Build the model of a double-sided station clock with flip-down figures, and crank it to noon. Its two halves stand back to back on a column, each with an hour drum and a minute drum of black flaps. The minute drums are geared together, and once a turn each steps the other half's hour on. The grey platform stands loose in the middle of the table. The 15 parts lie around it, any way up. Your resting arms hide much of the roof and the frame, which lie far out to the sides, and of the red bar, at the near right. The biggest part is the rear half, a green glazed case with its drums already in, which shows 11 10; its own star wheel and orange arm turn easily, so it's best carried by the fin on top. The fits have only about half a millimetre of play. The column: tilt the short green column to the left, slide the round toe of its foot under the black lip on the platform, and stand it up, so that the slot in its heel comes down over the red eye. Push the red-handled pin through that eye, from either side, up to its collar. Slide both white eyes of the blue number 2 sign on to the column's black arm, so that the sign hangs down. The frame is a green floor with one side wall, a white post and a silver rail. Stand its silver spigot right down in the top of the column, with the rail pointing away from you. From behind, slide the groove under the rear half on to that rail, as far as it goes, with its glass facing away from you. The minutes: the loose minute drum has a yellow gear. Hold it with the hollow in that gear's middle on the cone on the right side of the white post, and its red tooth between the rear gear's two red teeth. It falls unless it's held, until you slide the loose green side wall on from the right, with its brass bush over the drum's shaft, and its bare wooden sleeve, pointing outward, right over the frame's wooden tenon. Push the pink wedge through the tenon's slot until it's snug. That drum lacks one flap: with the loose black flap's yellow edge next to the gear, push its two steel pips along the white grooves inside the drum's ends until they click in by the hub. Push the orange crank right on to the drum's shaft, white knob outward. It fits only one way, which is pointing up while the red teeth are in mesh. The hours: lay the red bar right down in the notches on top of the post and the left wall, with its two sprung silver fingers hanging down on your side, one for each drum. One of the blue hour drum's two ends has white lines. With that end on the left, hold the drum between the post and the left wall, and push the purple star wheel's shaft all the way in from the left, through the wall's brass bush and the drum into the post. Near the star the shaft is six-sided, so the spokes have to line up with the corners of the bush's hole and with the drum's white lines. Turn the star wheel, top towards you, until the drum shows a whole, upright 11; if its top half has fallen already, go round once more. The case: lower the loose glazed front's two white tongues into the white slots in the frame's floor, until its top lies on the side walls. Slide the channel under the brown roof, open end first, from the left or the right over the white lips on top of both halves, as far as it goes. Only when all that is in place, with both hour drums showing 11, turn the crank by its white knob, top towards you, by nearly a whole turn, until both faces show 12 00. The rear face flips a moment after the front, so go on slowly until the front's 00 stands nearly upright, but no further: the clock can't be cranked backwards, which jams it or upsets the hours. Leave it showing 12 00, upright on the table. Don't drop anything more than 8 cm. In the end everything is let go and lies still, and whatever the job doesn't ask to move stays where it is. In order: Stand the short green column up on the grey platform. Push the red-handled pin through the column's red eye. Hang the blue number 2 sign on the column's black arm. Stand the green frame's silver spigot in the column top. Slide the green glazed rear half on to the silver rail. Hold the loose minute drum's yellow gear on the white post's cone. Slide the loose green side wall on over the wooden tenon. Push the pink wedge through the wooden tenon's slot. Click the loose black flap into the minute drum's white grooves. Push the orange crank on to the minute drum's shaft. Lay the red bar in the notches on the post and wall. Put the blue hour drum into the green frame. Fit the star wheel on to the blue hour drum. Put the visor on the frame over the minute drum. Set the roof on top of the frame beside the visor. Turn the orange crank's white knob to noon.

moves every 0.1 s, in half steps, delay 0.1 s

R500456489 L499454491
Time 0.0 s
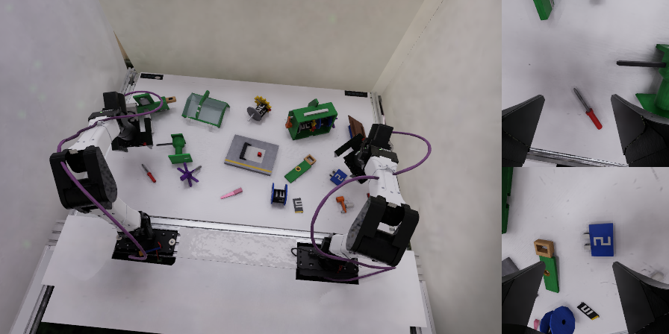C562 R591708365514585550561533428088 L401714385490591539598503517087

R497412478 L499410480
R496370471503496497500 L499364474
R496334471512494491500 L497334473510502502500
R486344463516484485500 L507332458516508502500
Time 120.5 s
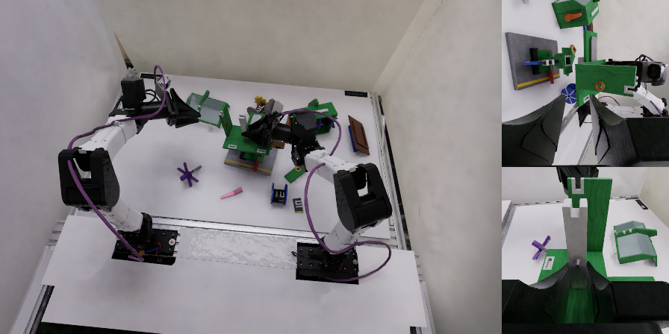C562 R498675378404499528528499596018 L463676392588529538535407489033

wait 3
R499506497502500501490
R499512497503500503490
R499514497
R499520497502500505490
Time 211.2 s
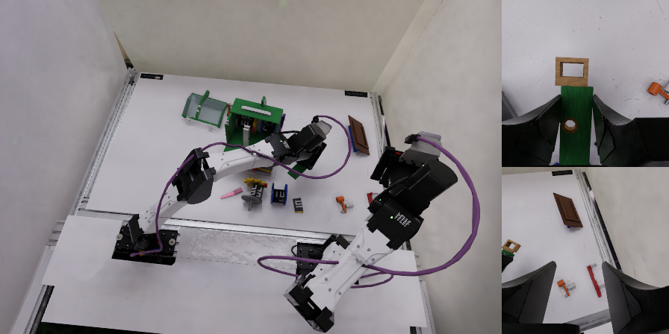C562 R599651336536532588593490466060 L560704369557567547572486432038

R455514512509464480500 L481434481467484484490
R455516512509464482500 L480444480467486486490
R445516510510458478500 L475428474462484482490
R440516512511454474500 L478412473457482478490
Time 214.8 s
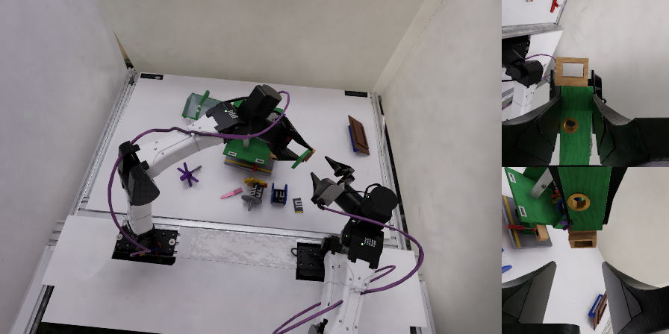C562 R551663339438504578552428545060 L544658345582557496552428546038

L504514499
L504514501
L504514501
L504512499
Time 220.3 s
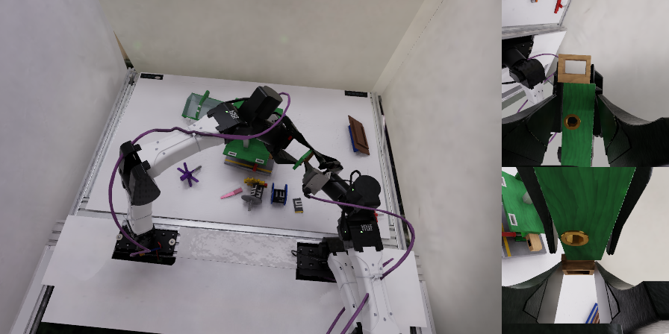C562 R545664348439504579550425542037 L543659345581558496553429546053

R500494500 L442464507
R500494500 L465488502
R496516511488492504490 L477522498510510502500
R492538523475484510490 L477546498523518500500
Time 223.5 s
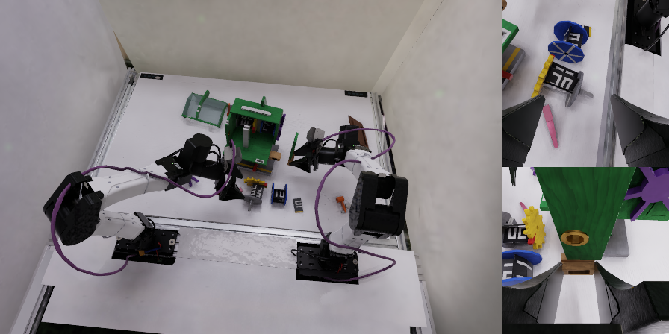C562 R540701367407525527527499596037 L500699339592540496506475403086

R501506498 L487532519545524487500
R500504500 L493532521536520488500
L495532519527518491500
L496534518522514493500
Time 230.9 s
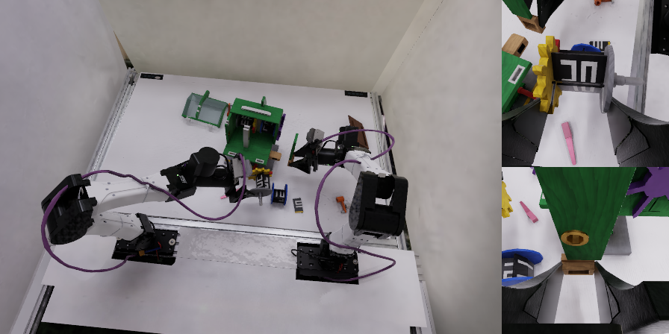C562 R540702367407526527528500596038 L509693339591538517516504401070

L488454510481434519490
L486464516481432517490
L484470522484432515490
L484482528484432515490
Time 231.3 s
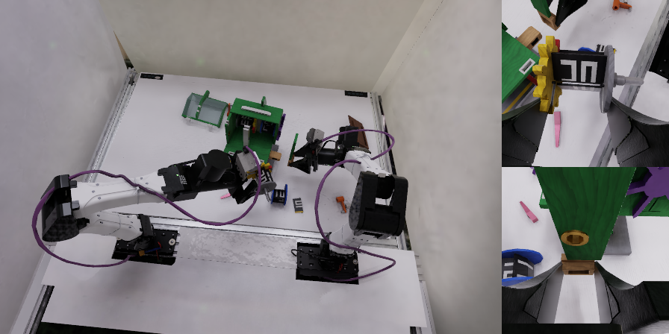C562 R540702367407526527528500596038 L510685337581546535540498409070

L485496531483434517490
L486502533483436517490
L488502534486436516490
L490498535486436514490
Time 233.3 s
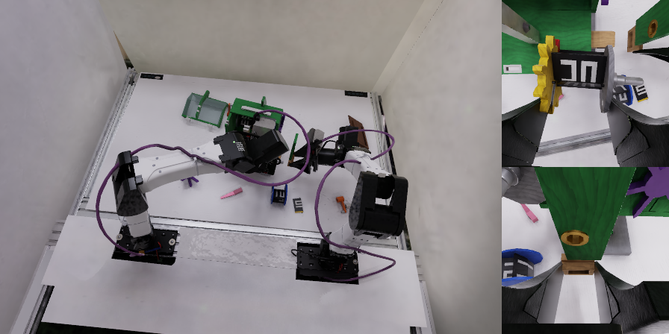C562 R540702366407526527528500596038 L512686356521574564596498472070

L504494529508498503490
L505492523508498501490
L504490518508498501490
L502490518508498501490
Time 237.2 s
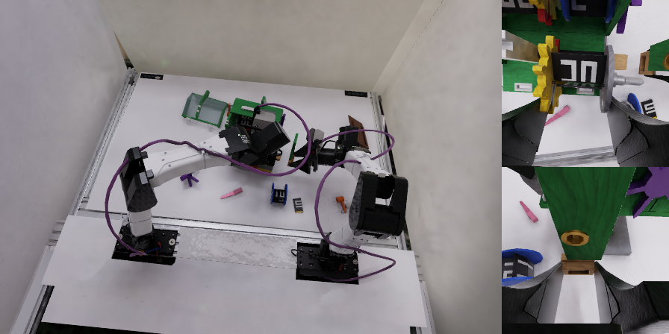C562 R540702366407526527528500596038 L512688364514572568597502477070

L496494511
L496492511
L496492511
L496494511
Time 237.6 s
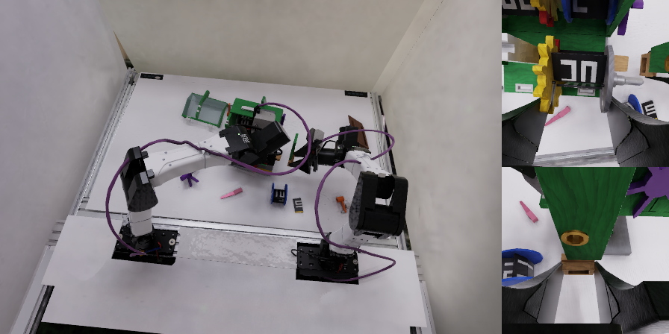C562 R540702366407526527528500596038 L511687365514572568597503477070

L497498508
hold
hold
hold
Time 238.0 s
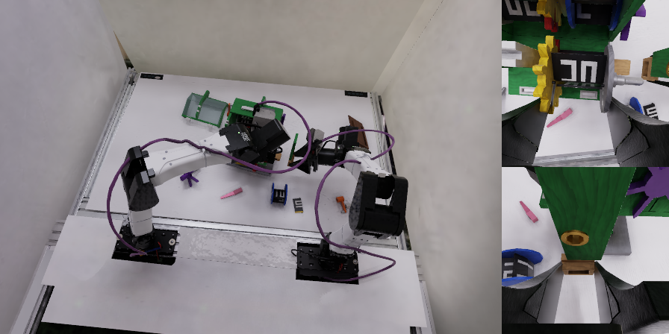C562 R540702366407526527528500596038 L511687366513571569597504478070

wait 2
L501498503
L502498505
L503498510
L502500511
L500504511500500500490
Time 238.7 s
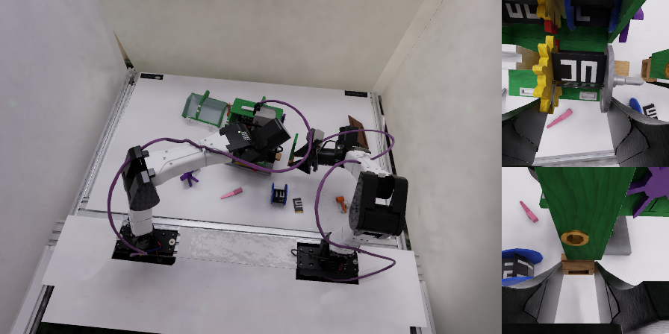C562 R540702366407526527528500596038 L511686367513571569597504478070

L502504511
L503502510
L503502514501500498490
L503502514
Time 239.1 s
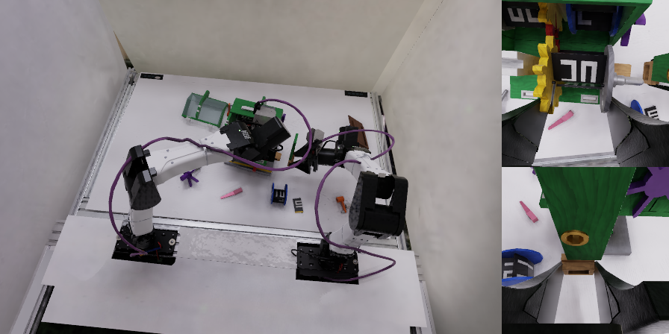C562 R540702366407526527528500596038 L511687368512571569597505478070

L503500516
L500500517
L496500516
L493500514
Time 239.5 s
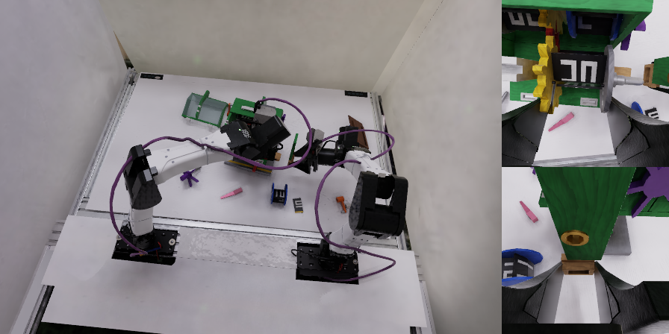C562 R540702366407526527528500596038 L511687369512571570597505478070

L489502513
L490502511
L492502505
L493502502
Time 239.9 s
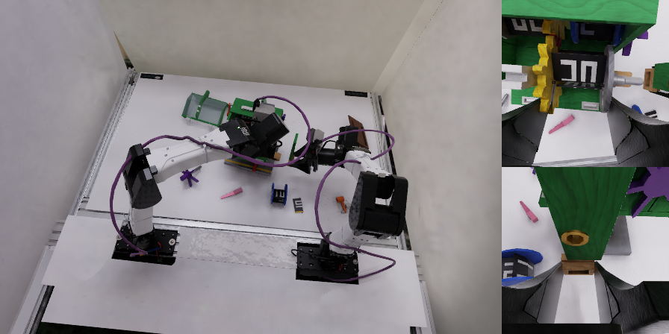C562 R540702366407526527528500596038 L511687371512571570598504478070

L493502502
L493502502
L494502500
L496500501
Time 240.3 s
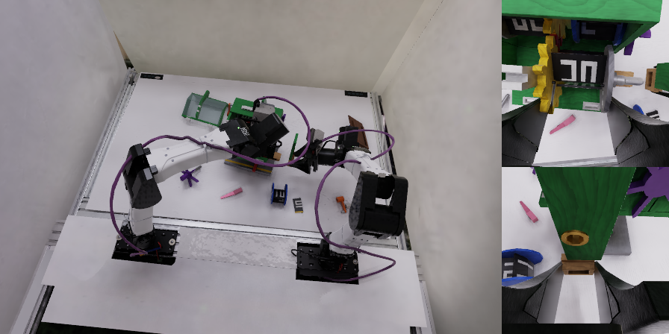C562 R540702366407526527528500596038 L511687371512571570597505478070

L496500501
L496500501
L496500501
L496500501
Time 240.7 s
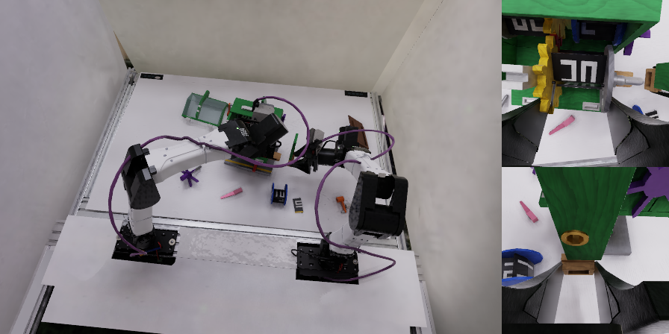C562 R540702366407526527528500596038 L511687371513570570597504478070

L496500501
hold
hold
hold
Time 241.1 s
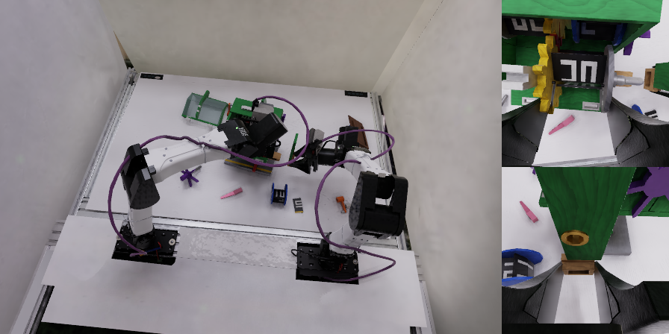C562 R540702366407526527528500596038 L511687371514571569597503478070

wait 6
R495498502
R489498502
R483496505
R481496506500500500490
R480492510
R483494513
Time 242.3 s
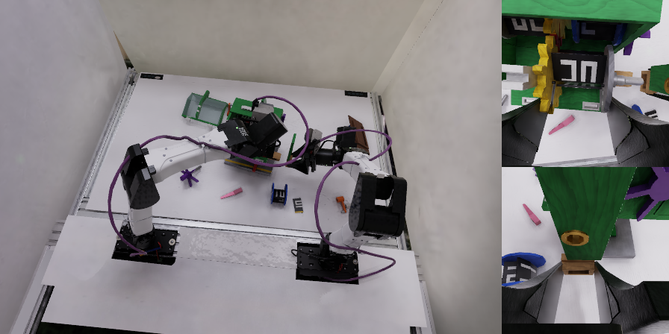C562 R538702366407525526527502596038 L511687371514571569597503478070

R483496513
R483496513
R484496515503506497490
R484496515504506495490
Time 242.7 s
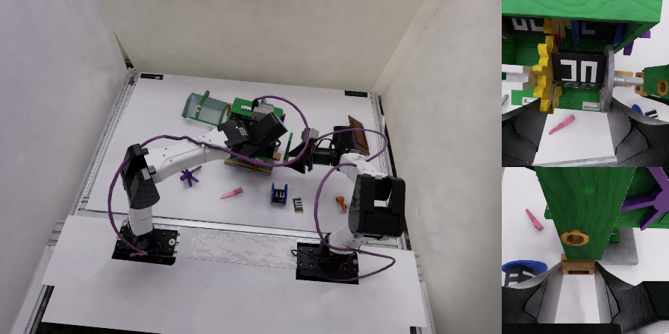C562 R535701366406524525526503596038 L510687371513571569597503478070

R489498517504506495490
R498498518504506495490
R502502518504506495490
R503504514505506493490
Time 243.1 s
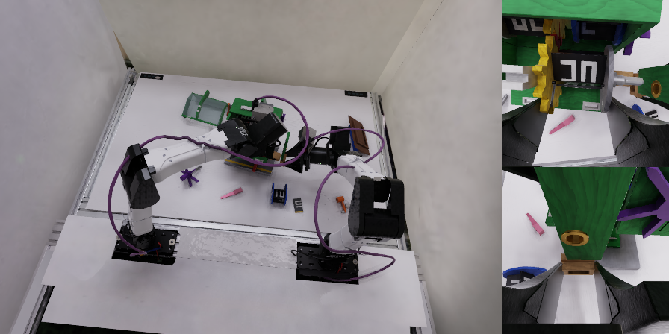C562 R533700366406524524526504596038 L510687371513571569597503478070

R503504514505506493490
R503504514505506493490
R502502511504504495490
R502502507
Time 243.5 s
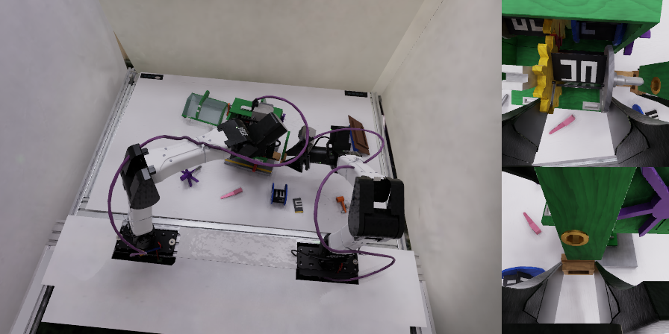C562 R533701367407525526528503596038 L510687371513571569597503478070

hold
hold
hold
hold
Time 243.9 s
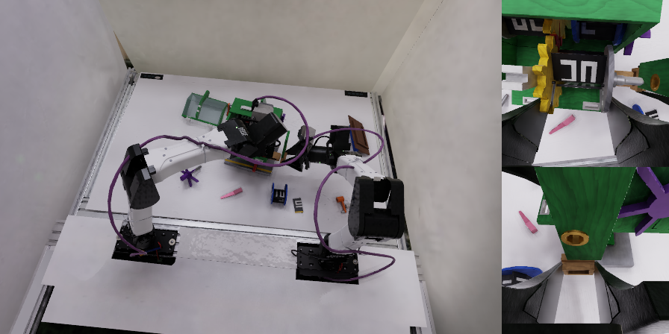C562 R533701368407526527529501596038 L510687371513571569597503478070

hold
R496498499
R494498500
R491498501
R490500503
R490500503
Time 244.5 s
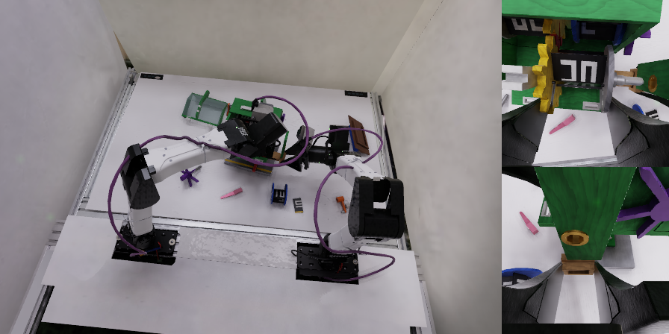C562 R532701368407526527528501596038 L510687371513571569597503478070

R492500504
R494500504
R496498501
hold
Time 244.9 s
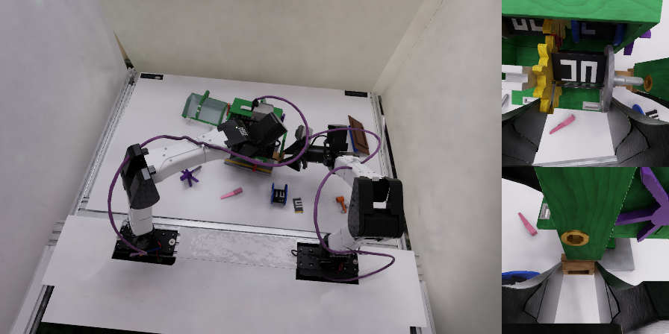C562 R531701368407526527528501596038 L510687371513571569597504478070

hold
hold
R493500502
R489500502
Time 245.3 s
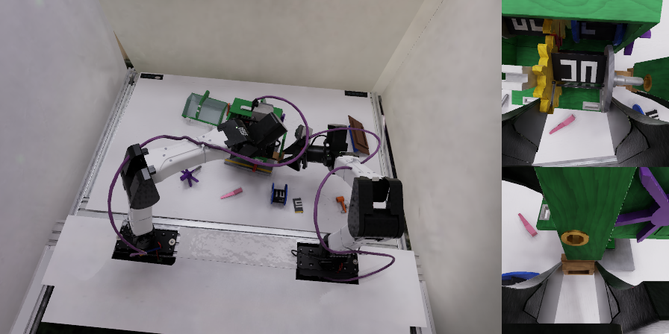C562 R531701369407526527529501596038 L510687371513571569597504478070

R483500505
R483500505
R482500504
R482500504
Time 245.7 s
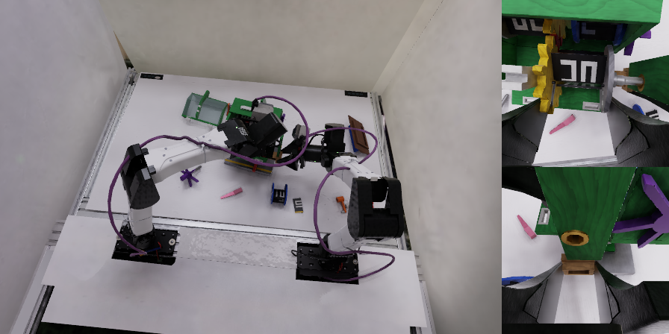C562 R529701369408526528529501596038 L510687371513571569597504478070

R479498505
R479498505499500502490
R479498505
R479498505
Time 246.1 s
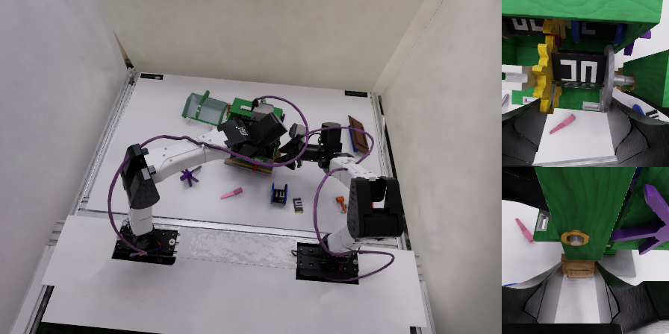C562 R527701370408527529530501595038 L510687371513571569597504478070

R479498505
R477498505
R476498506
R475498506
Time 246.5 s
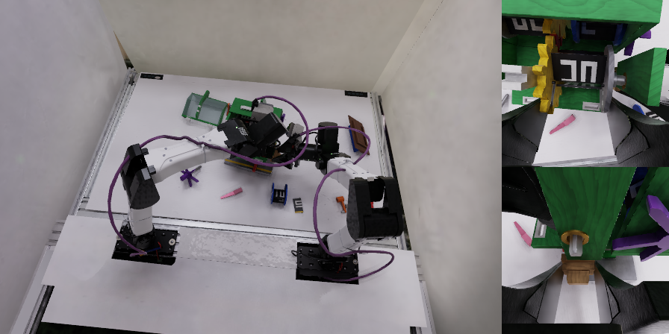C562 R525701370409528530531502595038 L510687371513571569597504478070

R476498506503496503490
R500500500500500500490
hold
hold
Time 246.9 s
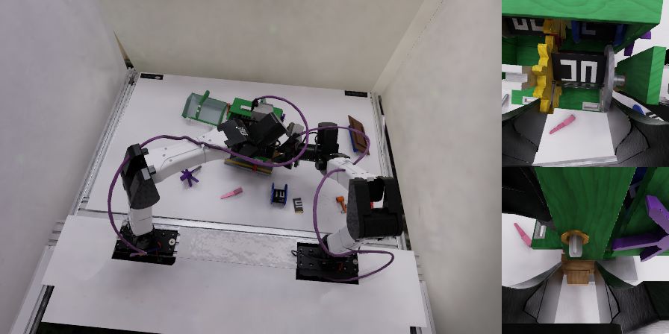C562 R525701371409527530532502595038 L510687371513571569597504478070

hold
L498500499
L496500501
L495500502
L492500504
L490500505
L487500506
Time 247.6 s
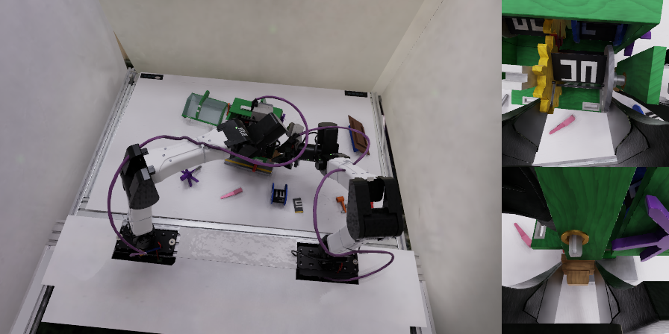C562 R525701371409527530532502595038 L510687371513571570597503478070

L487500506
L487500506
L487500506
L488500504
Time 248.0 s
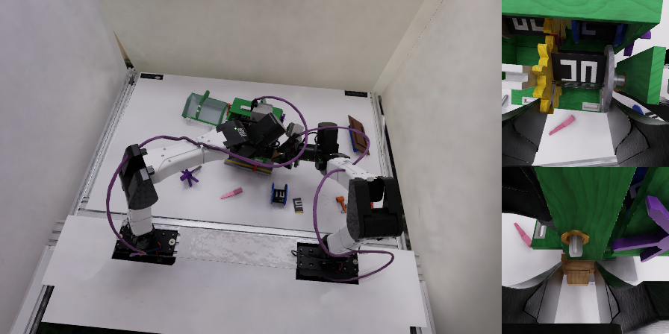C562 R525701370409527530532502595038 L510687371514570570597503478070

L490500505
L487500506
L490500505
L490500505
L490502505
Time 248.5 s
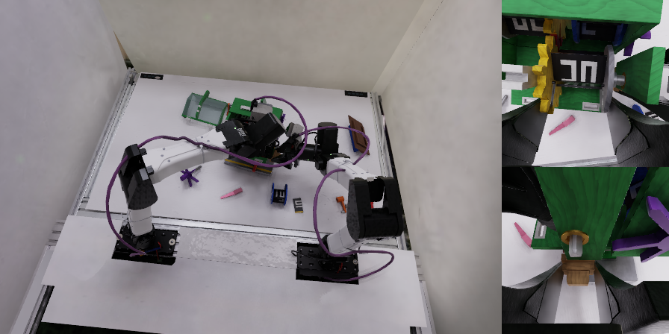C562 R525701370409528530532502595038 L510687371514570570597502478070

R499500504 L490502505
R496498505502502501490 L490500505
R492498505 L490500505
R487498506504500501490 L490502505
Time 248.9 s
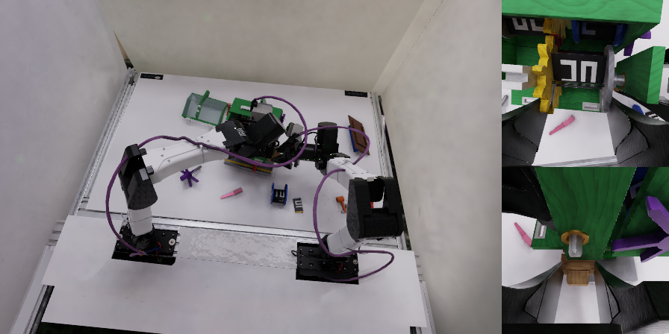C562 R524701370409528530532502595038 L510687371514570570597502477070

R483498507 L490500505
R478498507 L490500505
R500500500500500500490 L490502505
R500500500 L490502505
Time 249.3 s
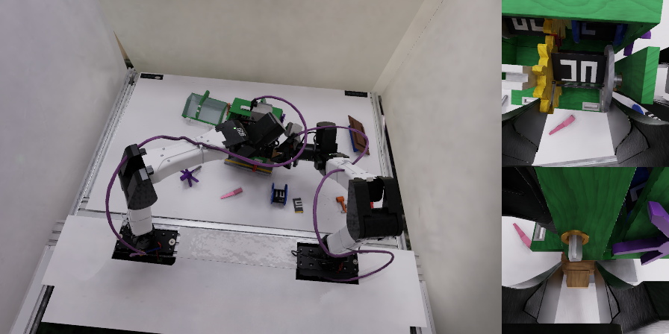C562 R524701371409528530532501595038 L510687371515571569597502477070

L490502505
L490500505
R500498500 L490502505
R497496503503500503490 L490502505
R490496503 L490502505
R487496502503498503490 L490502505
R487496502 L490502505
R489496502505498504490 L490500505
R489496502 L490502505
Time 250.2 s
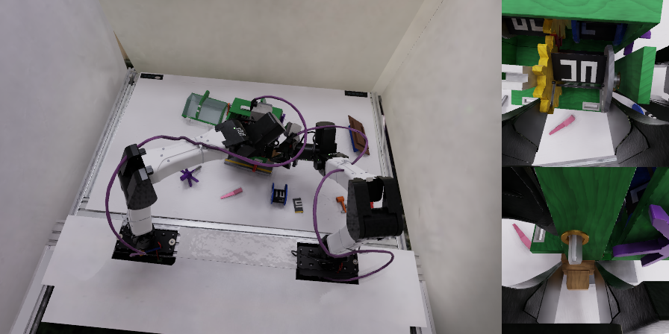C562 R523701371409528530532501595038 L510687371515571569597502477070

R489496502502498505490 L490502505
R489496502505498504490 L490502505
R490496503505498504490 L490502505
R491496501505498504490 L490502505
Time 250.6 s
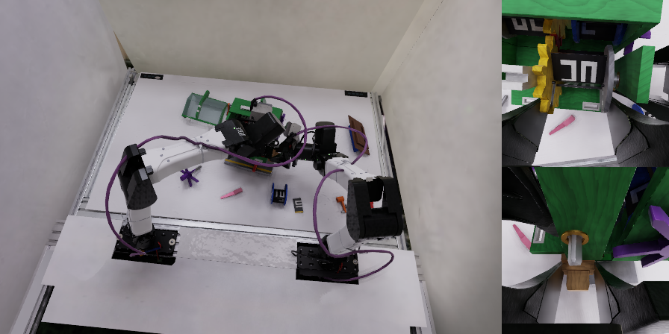C562 R523701371409528531532502595038 L510687371515571569597502477070

R500500500500500500490 L490502505
R500500500 L490500505
L490502505
L490502505
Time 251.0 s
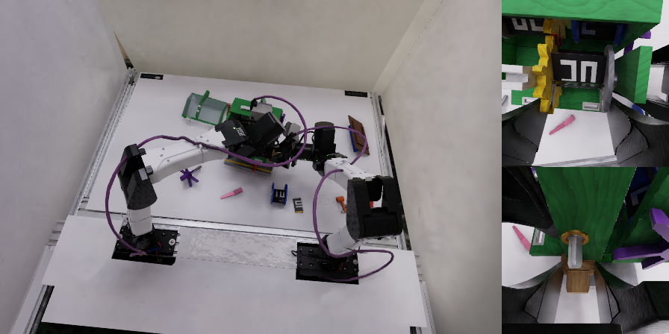C562 R522701371409528531532502595038 L510687371515571569597502477070

L490502505
L490502505
L490502505
L490502505
L490502505
L490502505
R503500499500500500517 L490502505
R503500499500500500517 L490502505
R503500499500500500516 L490502505
R503500503 L490502505
R506498506 L490502505
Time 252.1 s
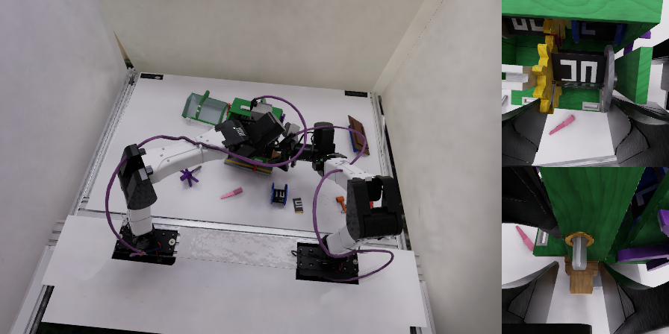C562 R522701370409528529531503595053 L510687371515571569597502477070

R506498506 L490502505
R506498506 L490502505
R504498506 L490502505
R502498505 L490502505
R519494500 L490502505
R534490495 L490502505
R548486490 L490502505
R553480483 L490502505
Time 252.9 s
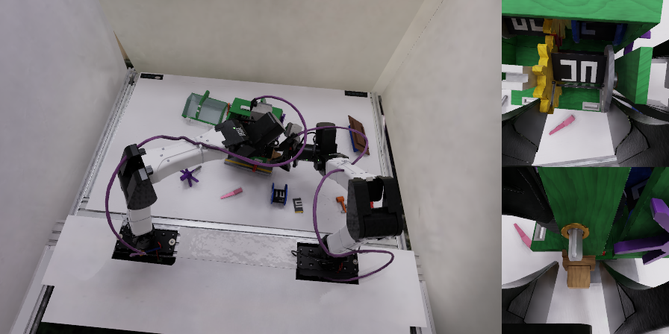C562 R525701371409528531533502594053 L510687371515571569597502477070

R534482482 L490502505
R514486486 L490502505
R502488458501488492500 L490502505
R504486431504486484500 L490502505
